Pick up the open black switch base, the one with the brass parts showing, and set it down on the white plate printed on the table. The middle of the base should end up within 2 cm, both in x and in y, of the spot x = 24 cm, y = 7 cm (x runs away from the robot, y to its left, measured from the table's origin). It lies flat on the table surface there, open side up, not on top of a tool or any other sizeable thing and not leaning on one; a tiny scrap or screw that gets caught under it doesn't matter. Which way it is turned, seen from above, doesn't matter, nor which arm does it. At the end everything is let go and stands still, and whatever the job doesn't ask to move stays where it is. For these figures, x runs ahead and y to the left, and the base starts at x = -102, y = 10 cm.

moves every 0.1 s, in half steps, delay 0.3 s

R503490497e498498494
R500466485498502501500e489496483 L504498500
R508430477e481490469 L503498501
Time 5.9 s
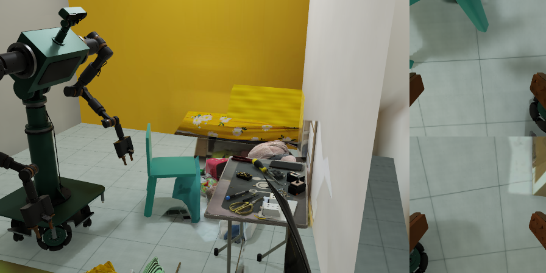C521 R316771651523597490461500408072e231668678 L378770849524597491466500406072e299661886 E500539

R511400478497504499500e474486457
R505382487e471482449
R495378498e469480446
R487380505501498502500e472478447
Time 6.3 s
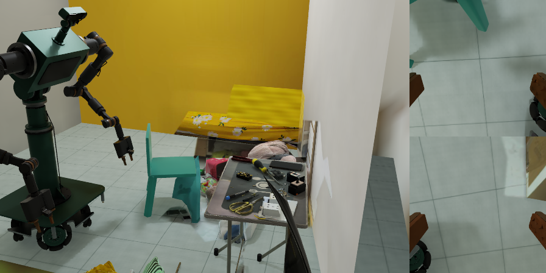C521 R320756647523597488460499409072e228667672 L378770849524597491466500406072e299661886 E500539

R480396515e477480453
R477420514501498502500e480482463
R482456509e486488477
R490486502e494494492
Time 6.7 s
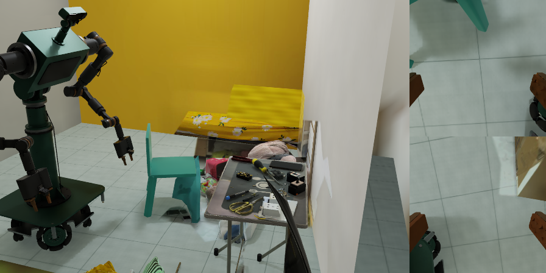C521 R318730649523597489460499408072e224663663 L378770849524597491466500406072e299661886 E500539

R493500499
R493504499
R495504498
R494504496
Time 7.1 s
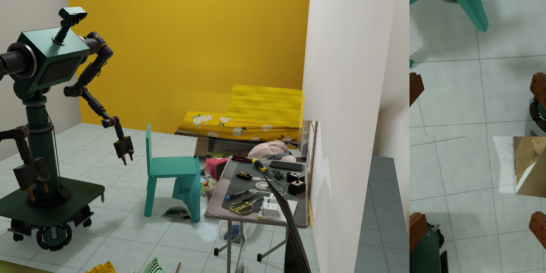C521 R316724651523597490461499408072e222661659 L378770849524597491466500406072e299661886 E500539

R492504497
R496502500
hold
L501494487500502500500e498502496
L500476452499508498500e495504483
L502450410498516496500e491506467
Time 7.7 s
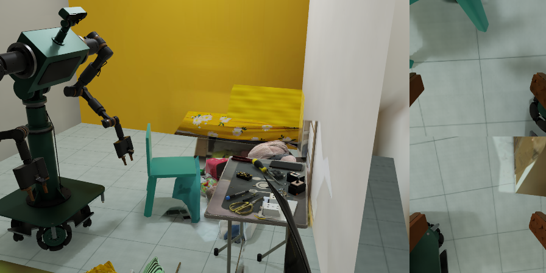C521 R316724651523597490461499408072e221661659 L378770849524597491466500406072e299661885 E500539

L507424380500520494500e488510451
L517392363498520490500e485510437
L524364365497516486500e484508424
L532340379498510484500e483506416
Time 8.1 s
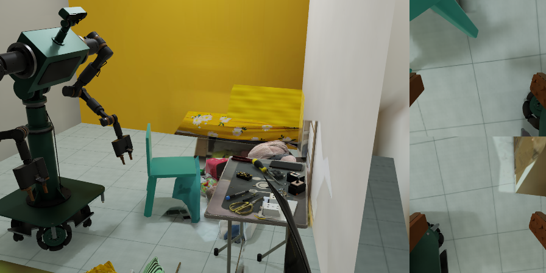C521 R316724651523597490461499408072e221661659 L378760833526596489455502411072e297662878 E500539

L532326409496502484500e485502411
L530328442495494487500e488496412
L522342474493486492500e491494411
L510364498490482497500e494490418
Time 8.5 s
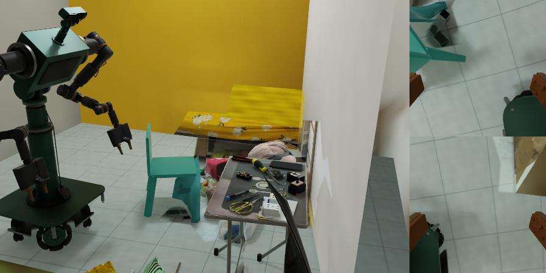C521 R316724651523597490461499408072e221661659 L385726808536592485448507415072e294663862 E500539

L500392515490480502500e497488425
L493420520491482504500e498488438
L490448517492486506500e501490454
L493472509493492505500e503494471
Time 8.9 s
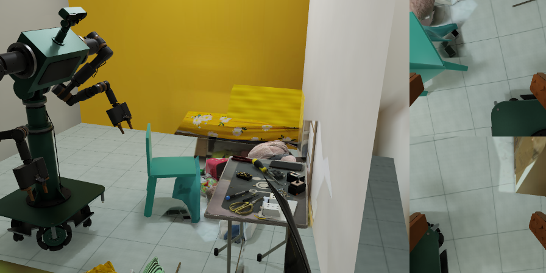C521 R316724651523597490461499408072e221661659 L387696807540591486459504409072e292662845 E500539

L497490503e502498488
hold
hold
hold
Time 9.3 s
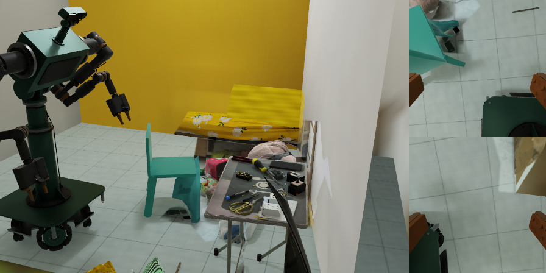C521 R316724651523597490461499408072e221661659 L386688810538591485465499406072e292660838 E500539

hold
B505500497
B510500494
B515501492
B518501490
B519501490
B519501489
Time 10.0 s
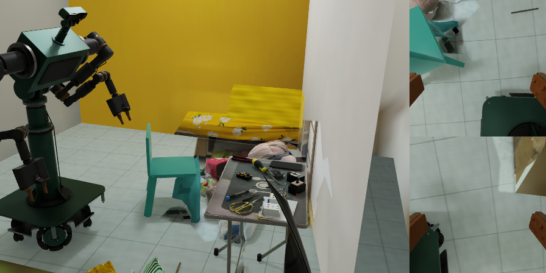C521 R316724650522597490460499408072e222661659 L388688809538591484465499406072e294660837 E500539

B519502489
B519502489
B520502489
B520502489
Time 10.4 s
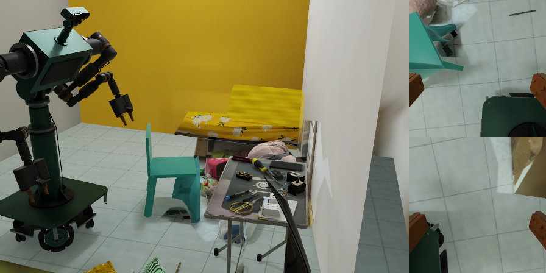C521 R318724647522597489458499409072e224661658 L392688804538591484463499407072e300660835 E500539

B520502489
B519503489
B519503489
B519503489
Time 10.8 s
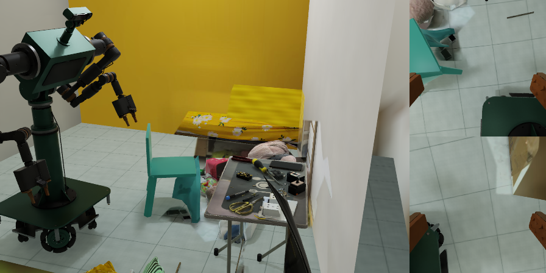C521 R319724644522597489456499410072e226661658 L398688800537591483461499408072e305660832 E500539

B519502489
B519502490
B519502489
B519502489
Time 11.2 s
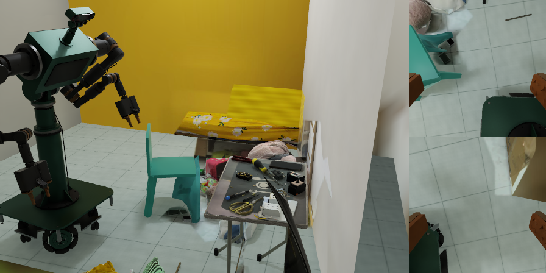C521 R321724642522597488454499411072e227661657 L403688796537591482459499409072e311660830 E500539

B520502489
B520502489
B520502489
B519502489
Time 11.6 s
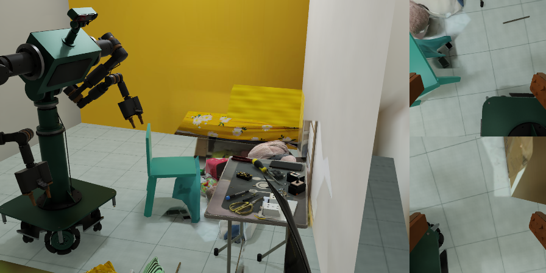C521 R323724639522597488453499412072e230661656 L407688791537591481457499410072e317660827 E500539

B519502489
B519501489
B519501489
B520501489
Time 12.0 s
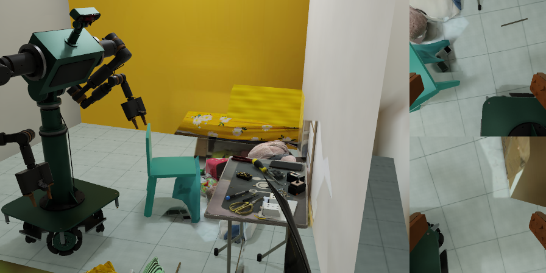C521 R324724637521597487451499413072e232661656 L412688787536591481455499411072e322660825 E500539

B520501489
B520501489
B520500489
B519500489
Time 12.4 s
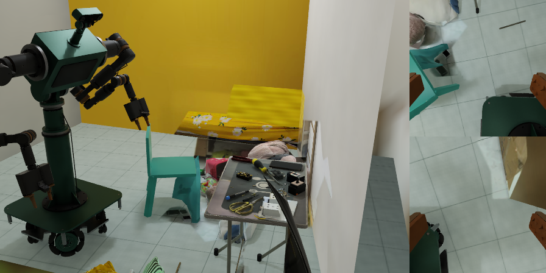C521 R326724634521597487449499414072e234661655 L417688783536591480453499412072e328660823 E500539

B519500490
B519500489
B520500489
B520499489
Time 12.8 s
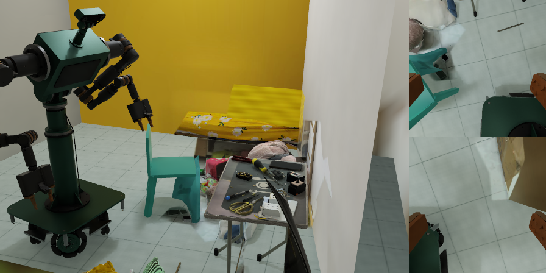C521 R327724632521597486447499415072e236661655 L422688778535591479451499413072e334660820 E500539

B520499489
B520499489
B520500489
B520500489
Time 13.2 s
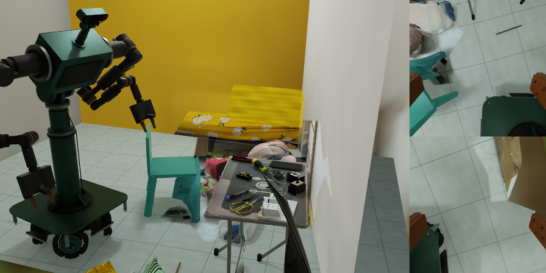C521 R329724629520597486445499416072e237661654 L426688773535591478449499414072e339660817 E500539

B519500489
B519500489
B519500489
B520500489
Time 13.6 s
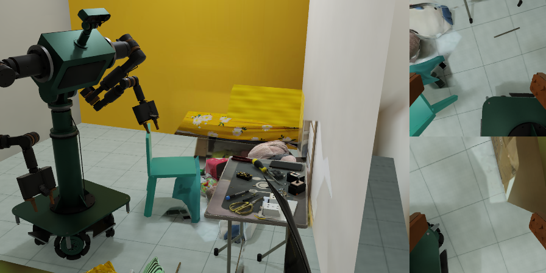C521 R330724626520597486443499417072e239661653 L431688768534591477448499415072e344660814 E500539

B520500489
B520500489
B520499490
B520499489
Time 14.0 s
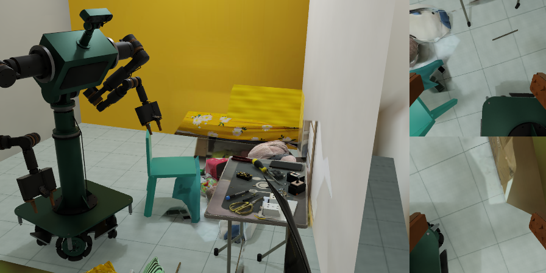C521 R331724623520597485442499419072e241661652 L435688763534591477446499416072e349660810 E500539

B520499489
B520500489
B520500489
B519500489
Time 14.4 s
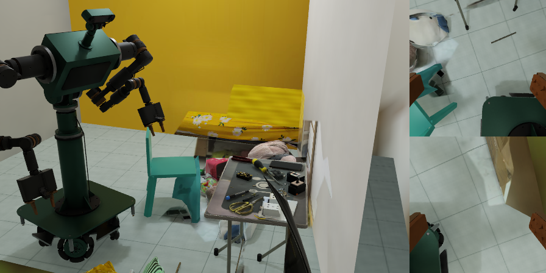C521 R333724620519597485440499420072e243661651 L439688758534591476444499417072e355660807 E500539

B519500489
B519500489
B520500489
B520500489
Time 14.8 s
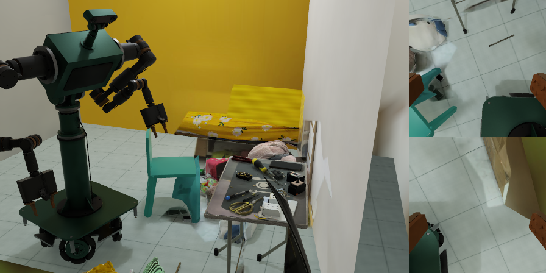C521 R334724617519597484438499421072e245661650 L443688752533591475442499418072e360660803 E500539

B520500489
B520500489
B520500489
B520500489
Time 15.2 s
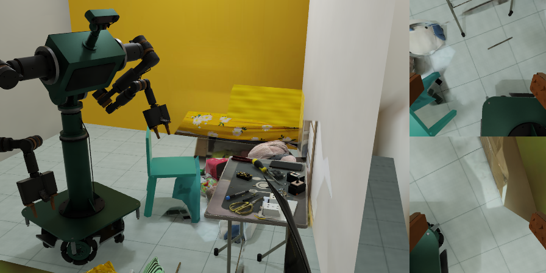C521 R335724614519597484437499423072e247661649 L447688747532591475441499420072e365660800 E500539

B520500489
B520500489
B520500489
B520500489
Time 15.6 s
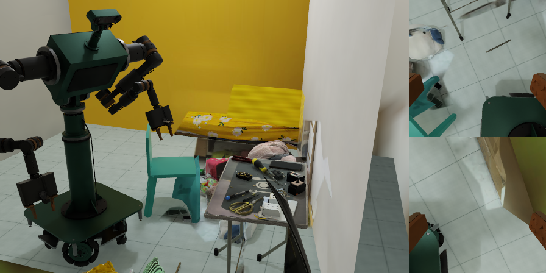C521 R336724611518597483435499424072e248661647 L451688742532591474439499421072e370660796 E500539

B520500489
B520499489
B520499489
B520500490
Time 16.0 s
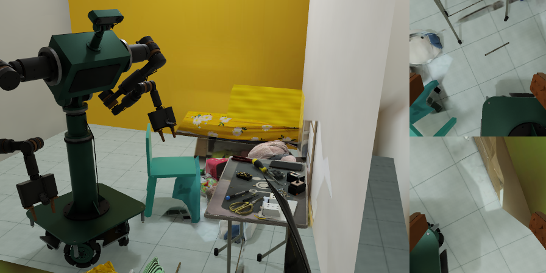C521 R337724608518597483433499425072e250661646 L455688736531591473437499422072e375660792 E500539

B520500490
B520500489
B519500489
B519500489
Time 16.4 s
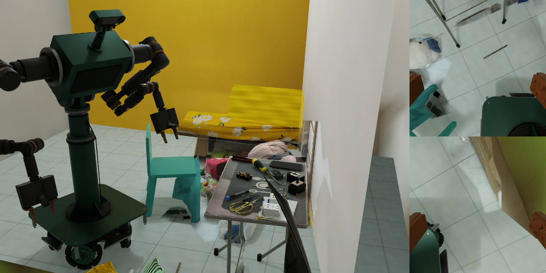C521 R338724605518597483432499427072e252661645 L458688730531591473436499424072e379660788 E500539

B519500489
B520500489
B520500489
B520500489
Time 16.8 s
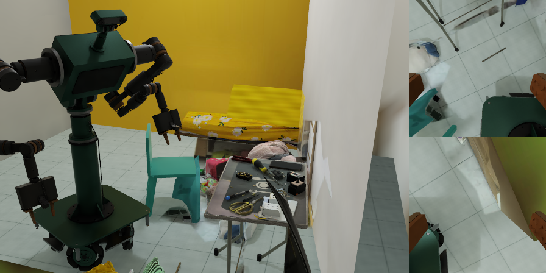C521 R338724602517597482430499428072e253661644 L461688725530591472434499425072e384660784 E500539

B520500489
B520500489
B520500489
B520500489
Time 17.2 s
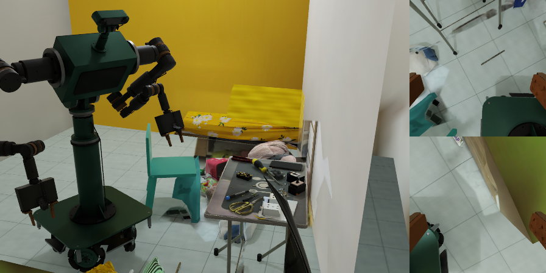C521 R339724599517597482429499430072e255661642 L465688719530591471432499426072e389660780 E500539

B520500489
B520500489
B520500489
B520500489
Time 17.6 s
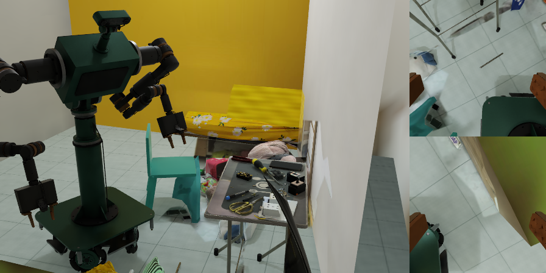C521 R340724595517597482427499431072e257661641 L468688713529591471431499428072e393660776 E500539

B520500490
B520500489
B520500489
B520500489
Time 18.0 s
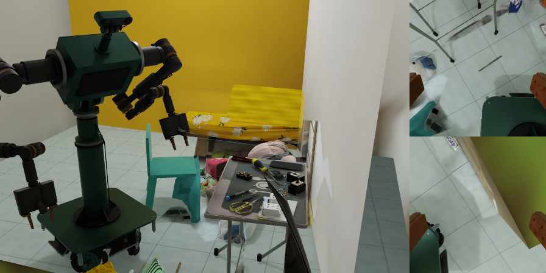C521 R340724592516597481426499433072e258661640 L471688707528591470429499429072e398660772 E500539

B520500489
B520500489
B520500489
B520500489
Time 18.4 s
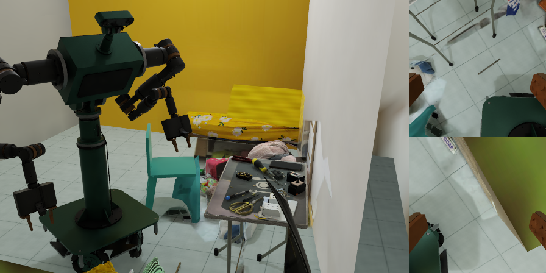C521 R341724589516597481424499435072e260661638 L474688700528591469428499431072e402660767 E500539

B520500489
B520500489
B520500489
B520500489
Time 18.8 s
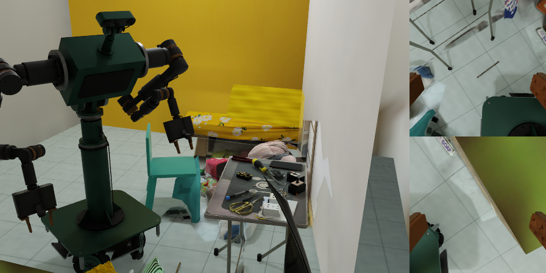C521 R341724586515597481423499436072e261661637 L477688695527591469426499432072e406660763 E500539

B520500490
B520500489
B520500489
B515500492
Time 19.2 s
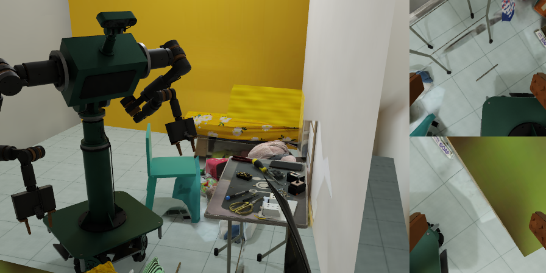C521 R342724583515597480422499438072e263661635 L479688689526591468425499434072e410660758 E500539

B510500495
B506500498
hold
hold
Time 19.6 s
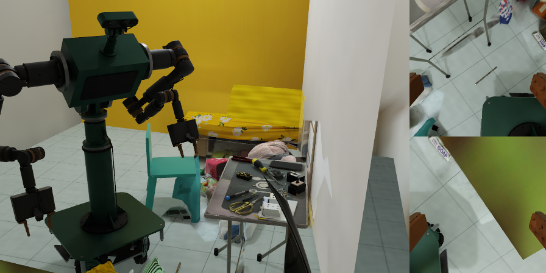C521 R342724580515597480421499439072e264661634 L482688684526591468424499435072e413660754 E500539

hold
hold
E679597
E679597
E633551
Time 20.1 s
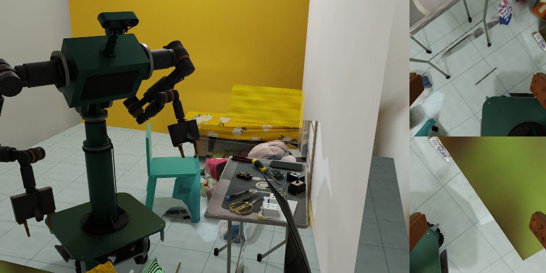C521 R342724580515597480421499439072e264661633 L482688683526591468424499435072e414660754 E508544

E562510
E514501
hold
hold
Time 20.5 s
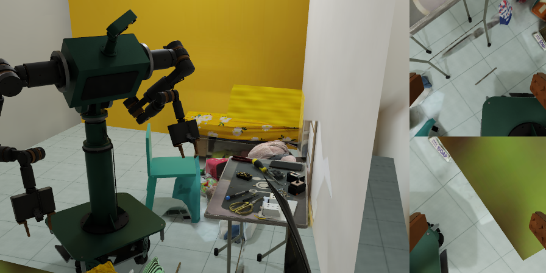C521 R342724580515597480421499439072e264661633 L482688683526591468424499435072e414660754 E534558

L504502498502500499500e502502495
L511506495505500496500e511508489
L522510491507504495500e522516484
L534516488510506493500e536522476
L549522488513504490500e544526470
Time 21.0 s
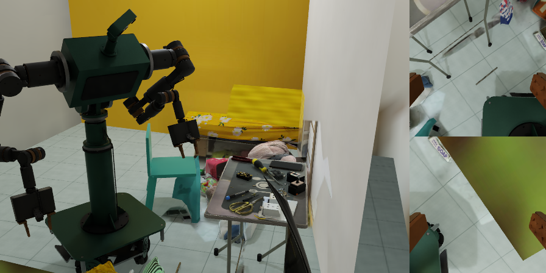C521 R342724580515597480421499439072e264661633 L483689683527591469424501435072e416662752 E536558

L560526488515502489500e554528464
L571528489518500492500e564530456
L583526491521500493500e572528445
L591524494519496494500e575524442
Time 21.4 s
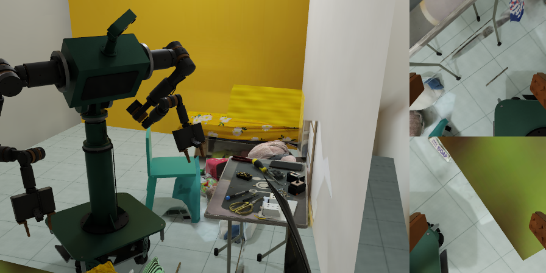C521 R342724580515597480421499439072e264661633 L492694681531592478422511438072e424666746 E536558

L596524501519492498500e577518441
L598520506517490504500e581512435
L596512507514486507500e580504433
L591508509511484511500e580496433
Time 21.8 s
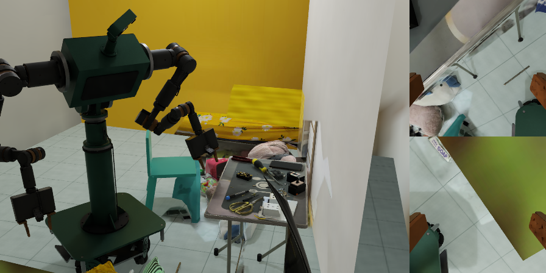C521 R342724580515597480421499439072e264661633 L510701680533594493424523440072e440671734 E536558

L584504508506484515500e577490435
L572500506503482516500e571484437
L560498503499482518500e566480441
L549496499495484519500e559476444
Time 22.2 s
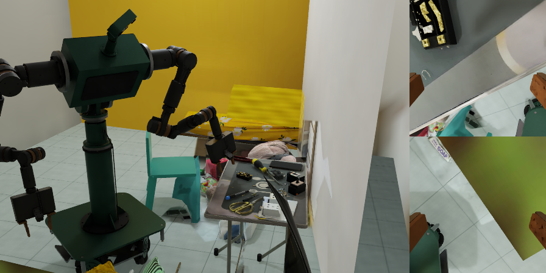C521 R342724579515597480421499439072e264661633 L529704683524597505428522434072e456671721 E536558

L539492494493486518500e551476452
L528490490492488517500e544476460
L519492490491490515500e533478466
L514492492491494510500e524484475
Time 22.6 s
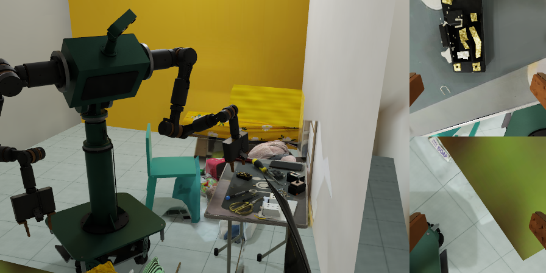C521 R342724579515597480421499439072e264661633 L539704683509599505435510425072e469667709 E536558

L508494494496496506500e514490487
L504498498e507496495
hold
hold
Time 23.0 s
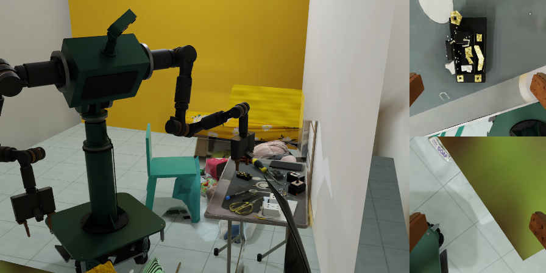C521 R342724579515597480421499439072e264661633 L542703681500600500438500422072e474664704 E536558

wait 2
L504510500500500500495
L507518501500500500495
L507522501500502500491
L507522501500502500492
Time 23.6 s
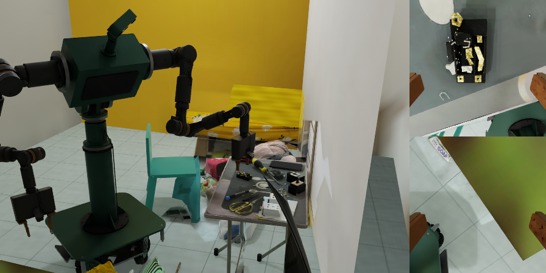C521 R342724579515597480421499439072e264661633 L543704681500600500438500422070e475663704 E536558

L505522502500500500495
L503522503
L503522503e504510520
L503522501e504510520
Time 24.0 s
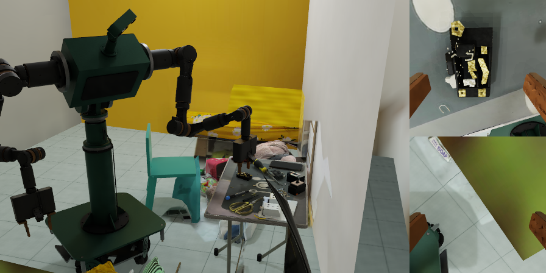C521 R342724579515597480421499439072e264661633 L545708681500600500437500422062e476664706 E536558

L501520502
L499520503
L499516503
L498512501
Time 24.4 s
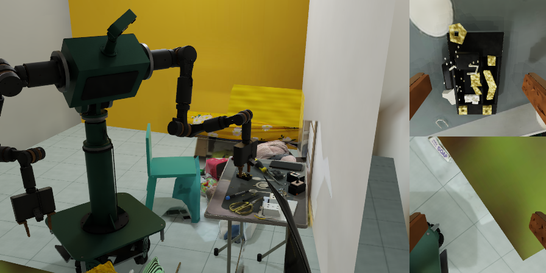C521 R342724579515597480421499439072e264661633 L545713681500600500438500422061e476666708 E536558

L500508500
L500506500
L500504500500500500495
L498500501500500500495
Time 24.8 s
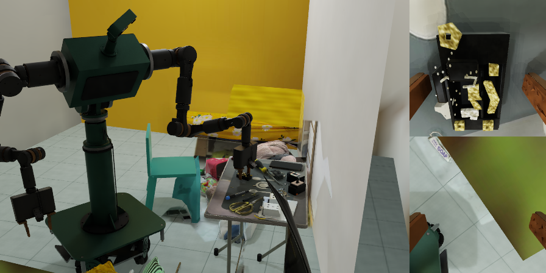C521 R342724579515597480421499439072e264661633 L545715681500600500437500422061e475666709 E536558

L500500500500500500491
L500500500500500500491
L500500500500500500491
L500500500500500500491
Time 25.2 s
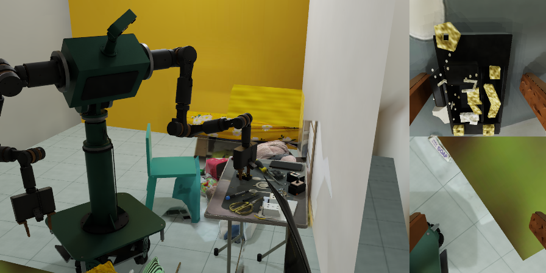C521 R342724579515597480421499439072e264661633 L545716681500600500437500422054e475666709 E536558

L500500500500500500491
L500500500500500500491
L500500500500500500491
L500500500500500500491
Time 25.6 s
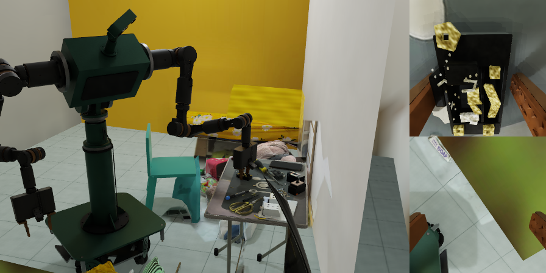C521 R342724579515597480421499439072e264661633 L545716681500600500437500422042e475666709 E536558

L500500500500500500491
L500500500500500500491
L500500500500500500495
L500500500500500500495
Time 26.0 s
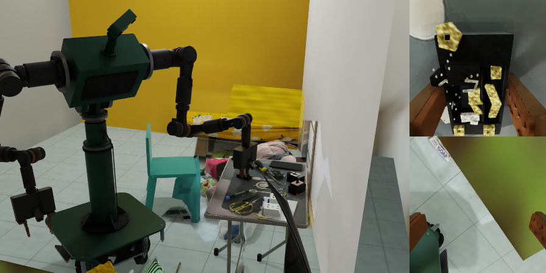C521 R342724579515597480421499439072e264661633 L545716681500600500437500422033e475666709 E536558

L500492500500500500495
L501484502500500500505
L500482500
L500482500
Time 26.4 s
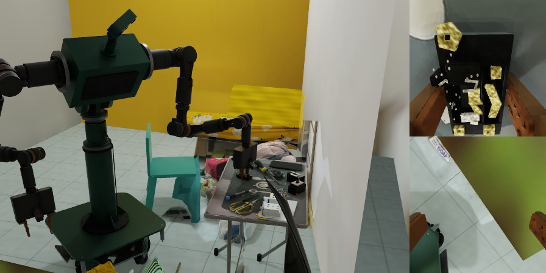C521 R342724579515597480421499439072e264661633 L545715682500600500437500422033e476666709 E536558

L500480500
L500480500
L502480499e512500503
L502480499e513502505
